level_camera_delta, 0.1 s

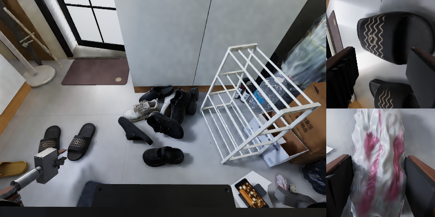R 654 942 141, 22 81 54, 96 -7 -28, 41. L -557 843 303, 14 64 75, -12 76 -63, 41. Base. Camera 971, 0 81 59, 100 0 0

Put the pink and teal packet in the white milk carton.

R497480497500499501459 L500500500500500500499
